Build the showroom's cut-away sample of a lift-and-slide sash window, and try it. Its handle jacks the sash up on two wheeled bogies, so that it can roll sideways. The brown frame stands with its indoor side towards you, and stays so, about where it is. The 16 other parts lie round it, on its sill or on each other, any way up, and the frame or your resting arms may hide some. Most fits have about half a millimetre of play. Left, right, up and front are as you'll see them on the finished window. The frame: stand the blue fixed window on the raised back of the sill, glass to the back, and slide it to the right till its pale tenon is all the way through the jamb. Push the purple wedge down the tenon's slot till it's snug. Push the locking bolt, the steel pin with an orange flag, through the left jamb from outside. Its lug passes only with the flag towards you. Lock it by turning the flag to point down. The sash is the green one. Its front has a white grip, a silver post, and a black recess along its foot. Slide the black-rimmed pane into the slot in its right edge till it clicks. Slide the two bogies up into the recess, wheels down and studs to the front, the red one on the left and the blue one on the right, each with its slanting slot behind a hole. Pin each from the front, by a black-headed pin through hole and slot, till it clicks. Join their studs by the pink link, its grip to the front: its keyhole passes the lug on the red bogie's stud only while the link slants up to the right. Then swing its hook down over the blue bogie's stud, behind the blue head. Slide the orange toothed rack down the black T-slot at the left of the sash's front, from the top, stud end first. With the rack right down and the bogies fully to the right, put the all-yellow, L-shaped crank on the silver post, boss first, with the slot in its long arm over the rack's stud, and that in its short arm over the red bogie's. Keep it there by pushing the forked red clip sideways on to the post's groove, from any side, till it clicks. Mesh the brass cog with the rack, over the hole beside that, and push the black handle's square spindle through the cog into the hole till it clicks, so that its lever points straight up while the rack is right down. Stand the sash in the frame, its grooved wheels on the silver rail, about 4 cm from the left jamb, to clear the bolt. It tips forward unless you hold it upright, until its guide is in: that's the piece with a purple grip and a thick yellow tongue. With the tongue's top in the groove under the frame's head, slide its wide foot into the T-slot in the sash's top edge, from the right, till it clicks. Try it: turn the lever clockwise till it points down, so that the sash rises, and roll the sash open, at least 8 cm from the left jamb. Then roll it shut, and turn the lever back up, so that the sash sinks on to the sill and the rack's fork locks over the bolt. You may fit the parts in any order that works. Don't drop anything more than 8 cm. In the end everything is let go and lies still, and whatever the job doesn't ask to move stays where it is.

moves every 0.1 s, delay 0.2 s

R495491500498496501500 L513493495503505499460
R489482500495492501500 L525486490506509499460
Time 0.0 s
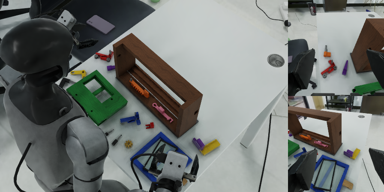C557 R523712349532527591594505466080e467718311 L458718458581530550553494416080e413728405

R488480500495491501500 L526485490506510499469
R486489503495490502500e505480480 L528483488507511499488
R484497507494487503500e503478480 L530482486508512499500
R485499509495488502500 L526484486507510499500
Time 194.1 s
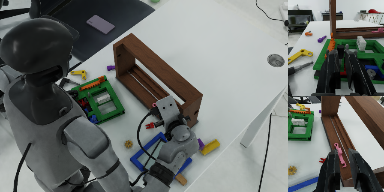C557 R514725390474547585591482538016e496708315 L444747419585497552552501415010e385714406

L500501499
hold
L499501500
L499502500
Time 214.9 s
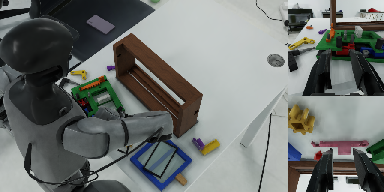C557 R488757394536587534429502570029e508697362 L437752415585497552552500415028e385718399

R495492498
R498498500
R498498501
R498499501
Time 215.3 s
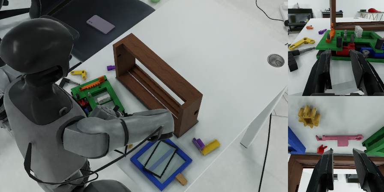C557 R486752392537586535429502570029e509695362 L437752415585497552552500415028e385718399

R498499501
hold
hold
hold
hold
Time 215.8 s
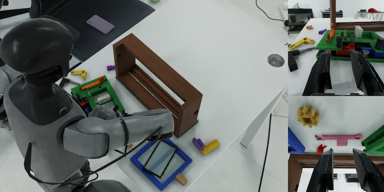C557 R486752393536586535429501570029e509695362 L437752415585497552552500415028e385718399

hold
R499491499495500505512
R499482499491500509512
R499482499485500513507
R498488499482500516500
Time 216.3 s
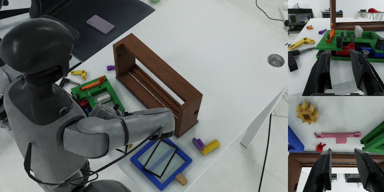C557 R486750393534587534428501570037e510693362 L437752415585497552552500415028e385718399

R499494501481500517500
R500497503481500517500
R499501504485500514500
R499503503490501511500
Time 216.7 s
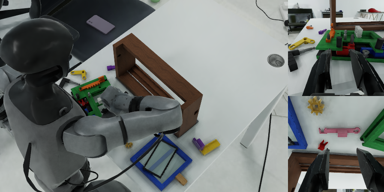C557 R487745394521596519428502569041e513682360 L437752415585497552552500415028e385718399

R500504503494502507500
R500503504495502506500
R500503504496502505500
R501503504496502506500
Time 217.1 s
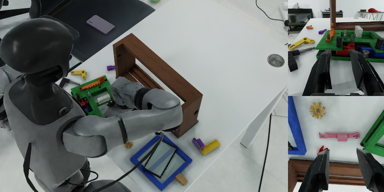C557 R488747394508599505427503568041e513679360 L437752415585497552552500415028e385718399

R500502504497501505500
R500501503498501504500
R499499503499502503500
R499499503
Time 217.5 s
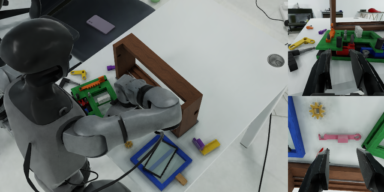C557 R488749395504600500427503568041e512680361 L437752415585497552552500415028e385718399

R499498503
R498498503
R499499502
hold
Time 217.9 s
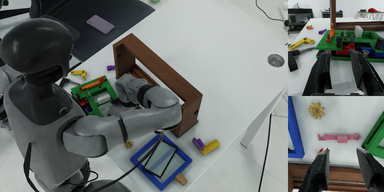C557 R488749395502600499427502569041e512680362 L437752415585497552552500415028e385718399

hold
hold
hold
R500508499
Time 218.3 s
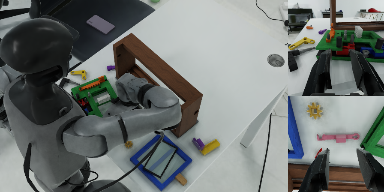C557 R488749395501600499428501569041e512680362 L437752415585497552552500415028e385718399

R500515499
R501518500
R503516500
R503513500
R503511500
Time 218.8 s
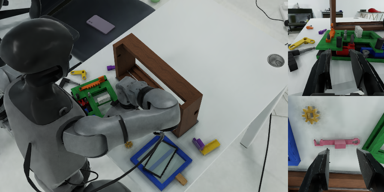C557 R487753395499600499429500570041e512683362 L437752415585497552552500415028e385718399

R502509500
R502506499
R502505499
R502506499
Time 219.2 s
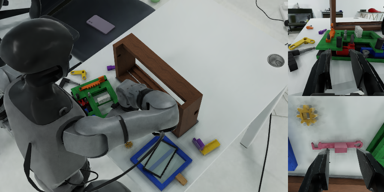C557 R487756395500600499429500570041e511685363 L437752415585497552552500415028e385718399

R502507499
R502506499
R502505499
R502505499
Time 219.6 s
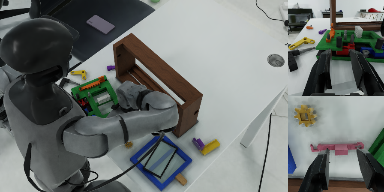C557 R487758395500600499429500570041e511686363 L437752415585497552552500415028e385718399

R501503499
R501502499
R501502499500498499460
R501502499500498499460
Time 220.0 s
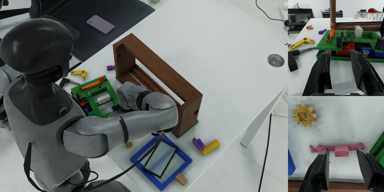C557 R487759395500600499429500570041e511686363 L437752415585497552552500415028e385718399

R501502499500499499474
R501501499499499499481
R501501499499499499481
R501501499499499499481
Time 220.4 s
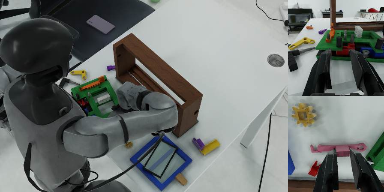C557 R487759395500600500428500570019e511686363 L437752415585497552552500415028e385718399

hold
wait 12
R500490498
R499479498
R498473500
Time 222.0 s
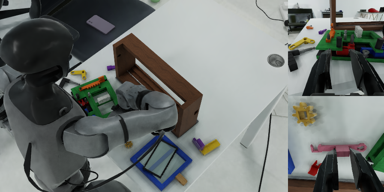C557 R488759395501600499428502569019e511686363 L437752415585497552552500415028e385718399

R494472503
R491473505501499502490
R489471507
R479465512501495502490
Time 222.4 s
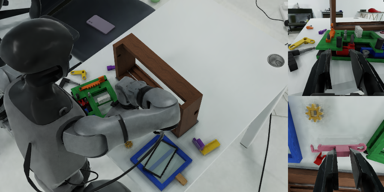C557 R488752395502600498427503568019e512682362 L437752415585497552552500415028e385718399

R471459516501493501490
R465464518500491502490
R465471517500492502490e484493522
R470477516500494502490
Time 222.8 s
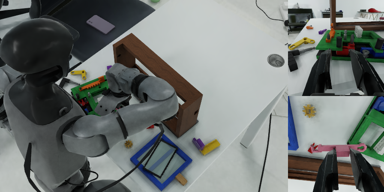C557 R481740399502600499422502562019e510676367 L437752415585497552552500415028e385718399

R469482518501493501490
R466486520501492501490
R467490519501492502490
R476502517501495501490
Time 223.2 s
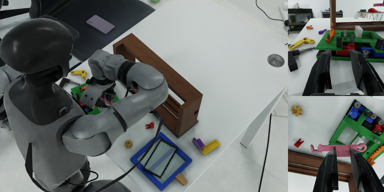C557 R469734405502600498415503553019e503675375 L437752415585497552552500415028e385718399

R482512514501497501490
R487516512501497501490
R492515510
R495509507e492501505
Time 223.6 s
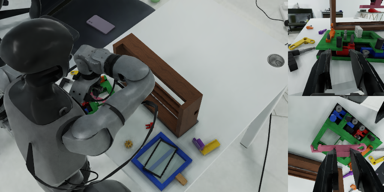C557 R459736409501600498411502545019e496676382 L437752415585497552552500415028e385718399

R498508504e495500503
R500508502
R499508502
R499505502
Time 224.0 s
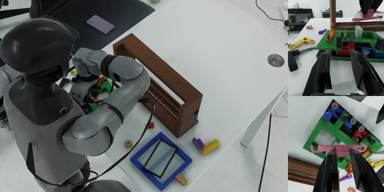C557 R458741411501600498410502544019e493678384 L437752415585497552552500415028e385718399

R500504503
R500504503
R499504502
R499503502
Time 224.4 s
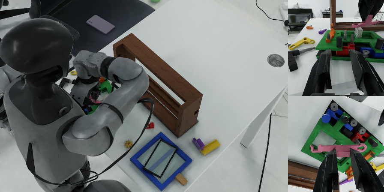C557 R458743411501600498410502544019e492680384 L437752415585497552552500415028e385718399

R499503502
R499503502
R499501501
hold
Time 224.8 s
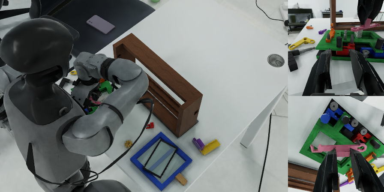C557 R458745411501600498410502544019e492681384 L437752415585497552552500415028e385718399

R499499502
R499498502
R499498502
R499498501
R499498501
R499499501
hold
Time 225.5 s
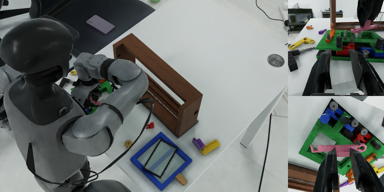C557 R458745411501600498410502544019e492681384 L437752415585497552552500415028e385718399

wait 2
R500502500
R501504500500499500490
R501504501
R501503500
R501502499
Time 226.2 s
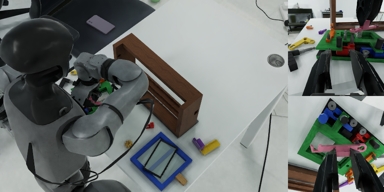C557 R458746411500600499411501545019e492681384 L437752415585497552552500415028e385718399

R501502498
R501502498
R501502499
hold
hold
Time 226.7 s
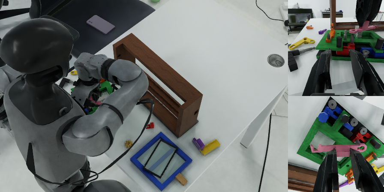C557 R458746412500600499410501544019e492682384 L437752415585497552552500415028e385718399

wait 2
R500502500
R500504500
R500506500
R500506500
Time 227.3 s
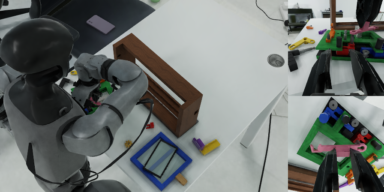C557 R458747411501600499410501544019e492682384 L437752415585497552552500415028e385718399

R501504500
R501502500
hold
hold
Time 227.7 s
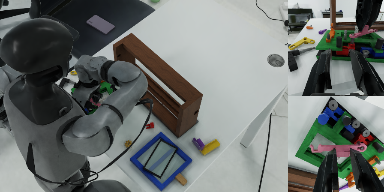C557 R458748411501600499410501544019e491683384 L437752415585497552552500415028e385718399

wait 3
R500503500500500500508
R500506500
R500507500
R500504500
R500503500
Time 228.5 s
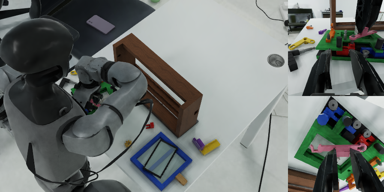C557 R458749411500600499410501544020e491684384 L437752415585497552552500415028e385718399

R500504500
R500506500
R500505500
R500503500
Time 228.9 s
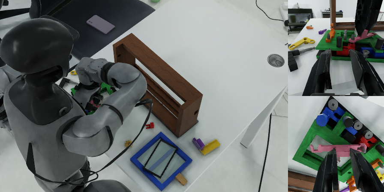C557 R458751411500600499410501544020e491685384 L437752415585497552552500415028e385718399

hold
hold
hold
hold
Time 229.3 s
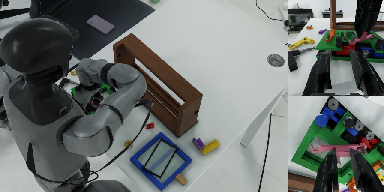C557 R458752411500600499410501544020e491685384 L437752415585497552552500415028e385718399

hold
R499500499500505500500
R498500498500510500500
R497500497500514500500
R497500497500515500500
R497500496500515501500
R497500496500515501500
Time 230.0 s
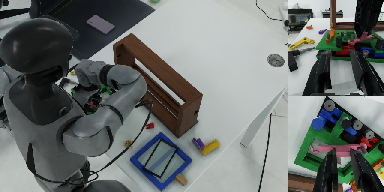C557 R458752411502600500415502552020e491686384 L437752415585497552552500415028e385718399

R497500496499514501500
R497500496499513501500
R497499497499513501500
R497499497500513501500
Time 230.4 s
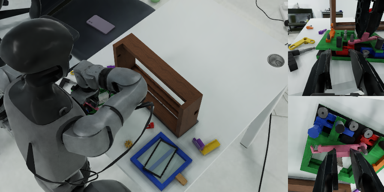C557 R457752410502600500424502565020e491687384 L437752415585497552552500415028e385718399

R496500497500513501500
R496500497500513501500
R496499497499513501500
R496499497499513501500
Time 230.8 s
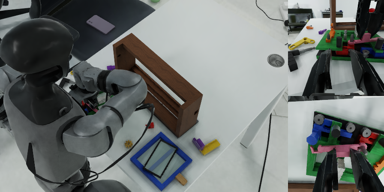C557 R456752409502600500434501575020e491688383 L437752415585497552552500415028e385718399

R496499497500513501500
R496499497500513501500
R496499497500512501500
R496499497500512501500
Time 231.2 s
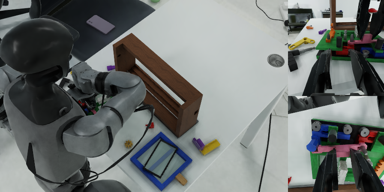C557 R456752409502600499446501584020e490690383 L437752415585497552552500415028e385718399

R496499498499508501500
R497499499499505501500
R498499499e500505498
R498499499
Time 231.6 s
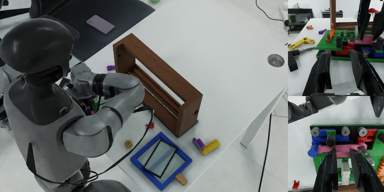C557 R455752408502600500455501590020e490691383 L437752415585497552552500415028e385718399

hold
hold
hold
R499500498500501501500
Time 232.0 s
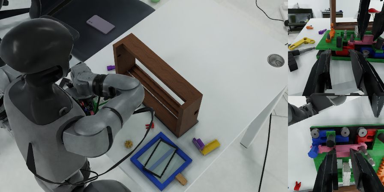C557 R455752408501600499458502591020e490692383 L437752415585497552552500415028e385718399

R500500498501502501500
hold
hold
hold
hold
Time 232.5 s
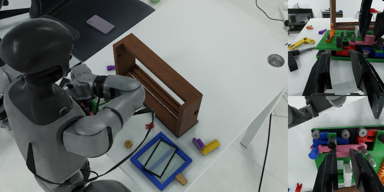C557 R454752407500600499459501591020e490693383 L437752415585497552552500415028e385718399

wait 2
R500500500500500500514
R500500500500500500511
R500493500500500500506
R500486500
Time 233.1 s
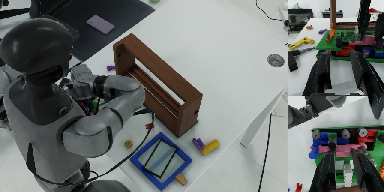C557 R454752407500600499459501591028e490693383 L437752415585497552552500415028e385718399

R500477501
R499472500
R499481499
R498491498
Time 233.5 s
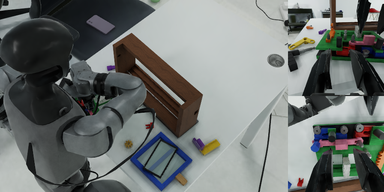C557 R455747408500600500459500591031e491690383 L437752415585497552552500415028e385718399

R498497499
R499498500
hold
hold
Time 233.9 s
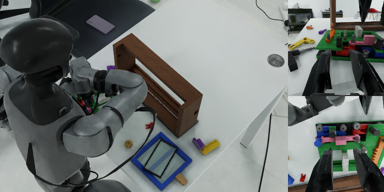C557 R455744407500600500459500591031e491688383 L437752415585497552552500415028e385718399

hold
hold
hold
hold
L493488495500501503500
